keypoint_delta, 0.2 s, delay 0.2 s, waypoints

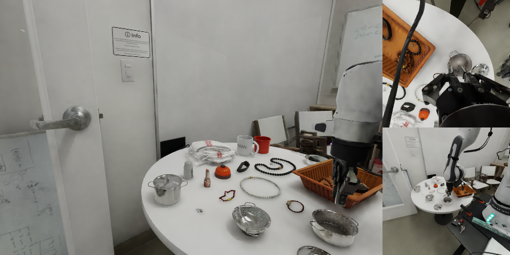R 394 305 451, 0 100 -1, -39 -1 -92, 23. Camera 403, 0 25 97, 100 -1 0

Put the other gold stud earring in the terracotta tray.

R482514489503499506499500499
